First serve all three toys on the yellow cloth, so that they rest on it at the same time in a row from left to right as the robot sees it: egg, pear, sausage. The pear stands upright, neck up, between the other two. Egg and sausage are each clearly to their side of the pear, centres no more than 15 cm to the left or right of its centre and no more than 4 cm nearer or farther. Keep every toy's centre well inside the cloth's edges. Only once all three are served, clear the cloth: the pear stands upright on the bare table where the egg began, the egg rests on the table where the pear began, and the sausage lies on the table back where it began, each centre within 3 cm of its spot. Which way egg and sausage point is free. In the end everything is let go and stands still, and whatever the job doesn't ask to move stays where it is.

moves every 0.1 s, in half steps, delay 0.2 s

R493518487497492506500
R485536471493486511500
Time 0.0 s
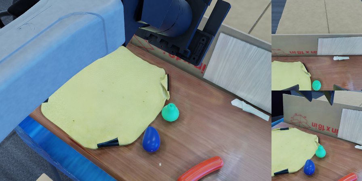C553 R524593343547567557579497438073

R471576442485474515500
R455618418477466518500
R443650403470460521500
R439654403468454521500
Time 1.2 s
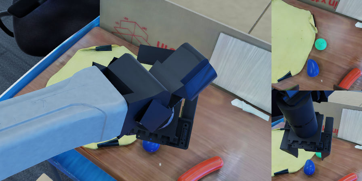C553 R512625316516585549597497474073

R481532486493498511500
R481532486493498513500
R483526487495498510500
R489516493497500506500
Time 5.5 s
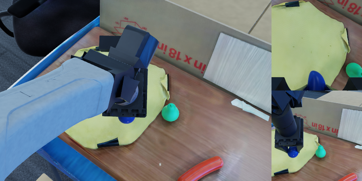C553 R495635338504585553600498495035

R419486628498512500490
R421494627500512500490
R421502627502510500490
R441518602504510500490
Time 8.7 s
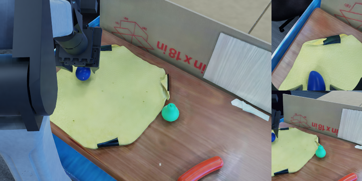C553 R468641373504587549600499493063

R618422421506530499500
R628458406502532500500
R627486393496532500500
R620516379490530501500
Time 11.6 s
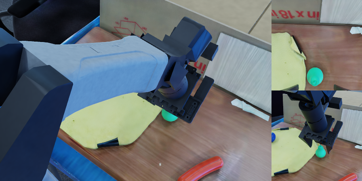C553 R523638338527587540583500444075

R503526516500502498494
R499512512
R497506508
R497500506
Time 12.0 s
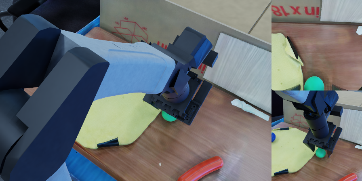C553 R525645341527588540583500444068

R497500506
R497500506
R497500506
hold
hold
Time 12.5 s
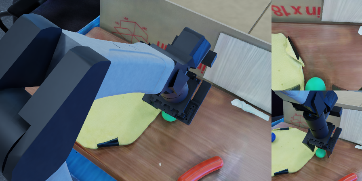C553 R524645341527588540583500444068

hold
hold
hold
R500502500500500500482
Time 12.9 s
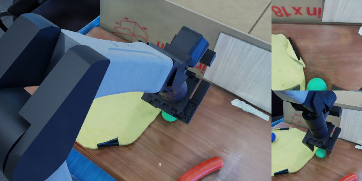C553 R524645342527587540582500443068

R500502500500500500482
R500500498498500500481
R500500498500500500495
R500498500500500500460
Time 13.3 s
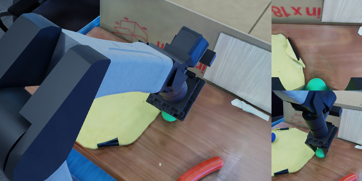C553 R524646342528587540582500443043

R500498500500500500462
R500472500506498495466
R500446500511498491467
R458424524513484491467
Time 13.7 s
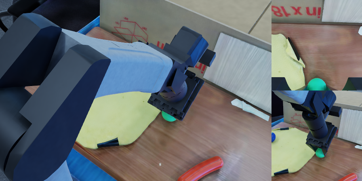C553 R524646342528587540582500443034

R418410549515472491467
R380430573508456495490
R369450584504452500490
R371470592500450502490
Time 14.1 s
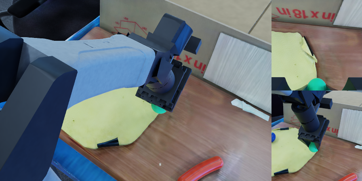C553 R514639344525587544588499453034

R376484595500452502490
R404514575500460500490
R430534554504468500490
R469530537506482499490
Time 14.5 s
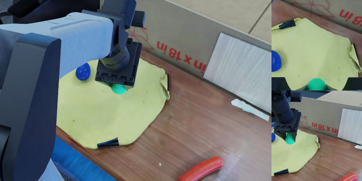C553 R490638357509589545598500482034

R489530515502490500490
R496524498
R498512498
hold
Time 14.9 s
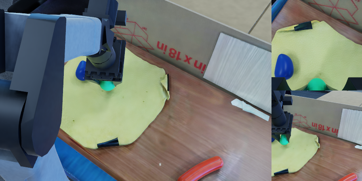C553 R485644362506588548599499490034

R498498504
R498498504
R498498504
hold
hold
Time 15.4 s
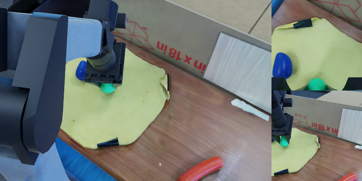C553 R485645362505588547600499491034

hold
hold
R498498500502500502515
R498498500502500502515
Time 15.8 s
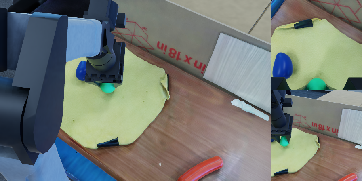C553 R485644362505588547600499492034

R498498498500500502524
R500498498500500500509
R500476498506502499509
R502454498512502497500
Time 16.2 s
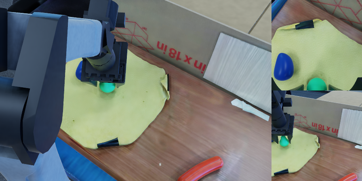C553 R484644363504588548600499492056

R523428468516512497516
R547410442516522497514
R574422409512536497505
R593444395508548497500
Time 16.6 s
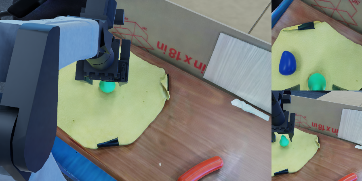C553 R485639360505586551600499491072

R596466381502554500500
R596476377500558500500
R598482377500562500500
R596484377498564500500
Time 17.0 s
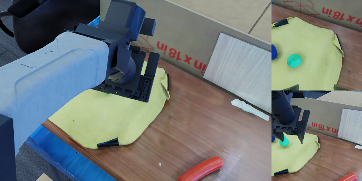C553 R499630342518585550594499467074

R594490375498564500500
R592494376498562500500
R582500382496556502500
R573504391496550504500
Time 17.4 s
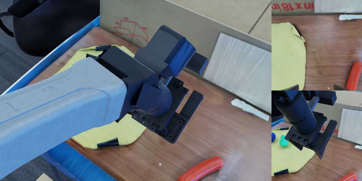C553 R516628321534585539576499435074

R553510419496540504500
R537514445497534506500
R522506472498522502500
R517498486500514500500
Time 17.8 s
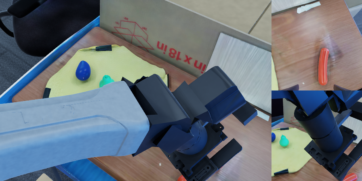C553 R527630304541587526554499416074

R513492493500510498500
R511494493500508498500
R511492493500508496500
R511492493500508496500
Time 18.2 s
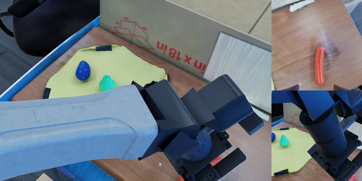C553 R528631302540588524551500414074

R511492493500506496500
R510492495500504496500
R508492497
R506492499
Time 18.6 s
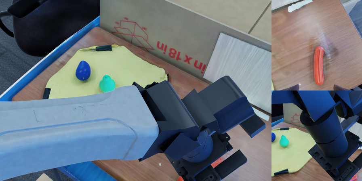C553 R528631301541588523549500413074

R506492501
R506492501
R506492501
R504494502
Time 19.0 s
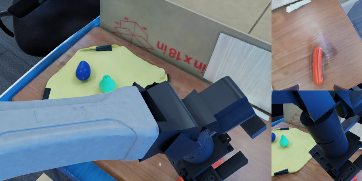C553 R528631301541588522548500412074

R502496502
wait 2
R510512505
R521528508
R525556512
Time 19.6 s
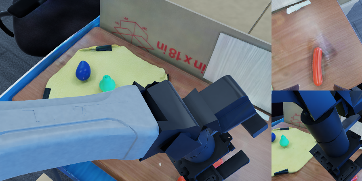C553 R529630301543587523548499412074

R521580510497500508500
R508588505495500512500
R492592499493500517500
R482580496493500517480
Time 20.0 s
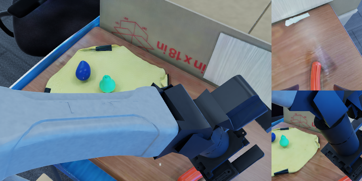C553 R539634305549584525548499412074

R479566494495500514480
R473552492495500514493
R469542491495500514507
R467538489495500512500
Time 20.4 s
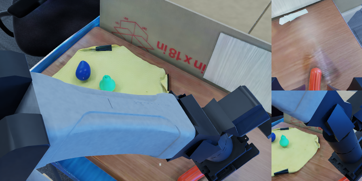C553 R542641307547585525548499412051

R469536489495500512500
R469536489495498512500
R469536491495498512500
R473530492497500510500
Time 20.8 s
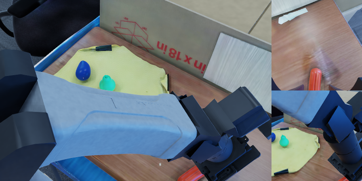C553 R541642307547585525548499412053

R484518495499500506500
R492506501
R498502502
hold
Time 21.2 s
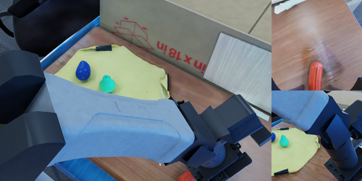C553 R538646305543587523548500412053

R498502502500498500482
R498502502500498500482
R500500500500500500482
R500500500500500500495
R500498500500500500472
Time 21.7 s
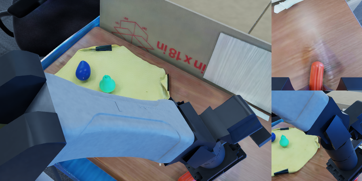C553 R538646305543588523548500412029

R500498500500500500476
R502474500503500492478
R502448502507498483479
R471428539509490483480
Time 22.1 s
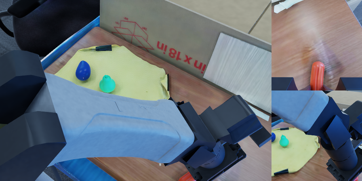C553 R538646305543588523548500412022

R444418575509480485490
R417438610505470494490
R414452622504468500490
R417462628502468500490
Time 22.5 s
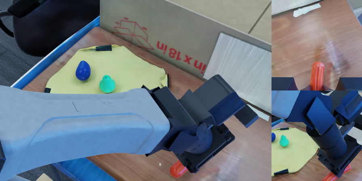C553 R530639312544585529556499417022

R423464633502468498490
R423482633498470500490
R421496627496472500490
R441516602500478498490
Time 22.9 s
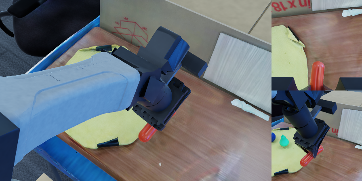C553 R513637333532587536575500434022

R461528578504482496490
R488524547506492495490
R498522522
R501512506
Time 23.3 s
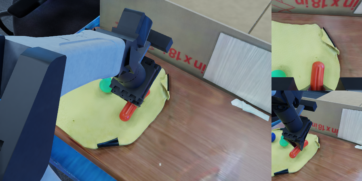C553 R502643348525588539584500446022

R500508498
R498504498
hold
hold
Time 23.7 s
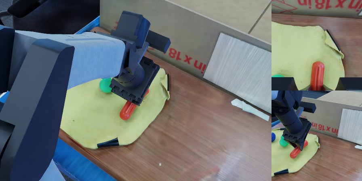C553 R502645350526588540584500447022

R500500500500500498514
R500498500500500498512
R500498500500500500521
R500498500500500500508
R500474500508500497510
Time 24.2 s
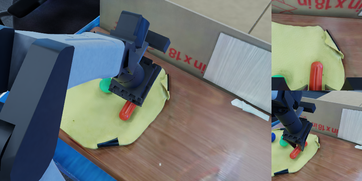C553 R502645350526588540584499446036

R500450502513500493500
R474406506515490493530
R449370512516480495528
R418380531512468497515
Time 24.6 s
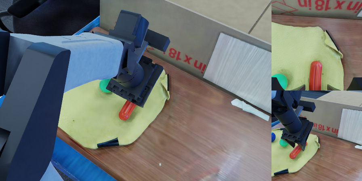C553 R501642349527587541585499447053

R404394553512460499500
R421446543504460500500
R452486526500466502500
R481496518500478502500
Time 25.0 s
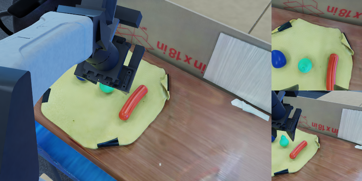C553 R487630351519587545593499463075

R491492515502484502500
R493484517504488502500
R493482517506492501500
R495482516506494501500
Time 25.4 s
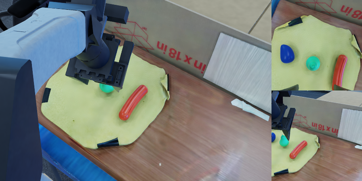C553 R484631351516589544596497471075

R495480516506494501500
R495480516506494501500
R497484514506496501500
R499490506
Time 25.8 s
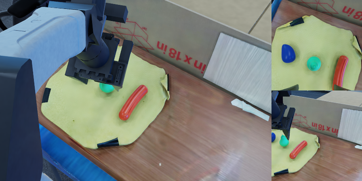C553 R483630352514588544596498473075

R498496502
R500496502
R502496502
hold
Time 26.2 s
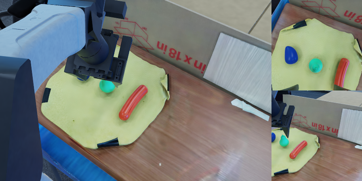C553 R483629353513588546597499474075

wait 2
R503514510
R506530520
R508558527
R510580525492500501500
R509586515488500501500
R506584503486500501500
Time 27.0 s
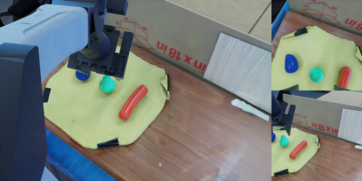C553 R484631360514585551597500475075

R505570494488500501494
R503560486488500501494
R502548476488502501500
R502542472488502501500
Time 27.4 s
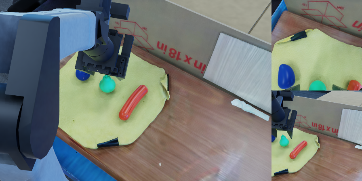C553 R485639366513585551597499475068

R501538470488502503500
R501536470488502503500
R501536470488502501500
R501536470488502501500
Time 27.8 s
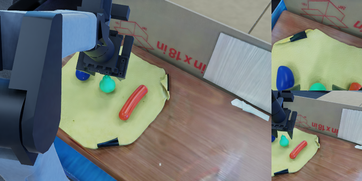C553 R485640367513585551597499476068

R502530474490502501500
R503518484494502501500
R503506494
hold
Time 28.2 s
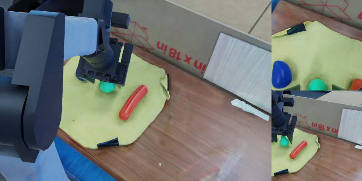C553 R484644363513588547597499476068

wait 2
R502500500500500500482
R502502500500500500482
R500500500500500500481
R500500500500500500495
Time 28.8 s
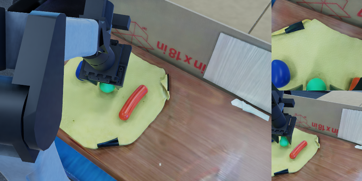C553 R485645363513588546597499475050

R500498500500500500460
R500498500500500500462
R500476500506500499466
R500456502512500497467
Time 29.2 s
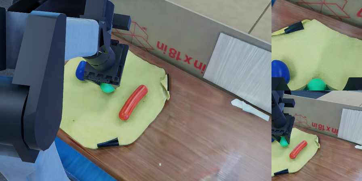C553 R485645363513588546597499475035

R522430472516506497467
R543408442518514496467
R569416412512522497490
R578438401506526497490
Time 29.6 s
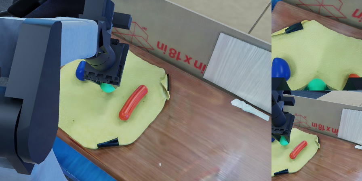C553 R487641359514587548596499473035

R579472389500526500490
R578492385498526502490
R573514389496524502490
R565528398496520504490
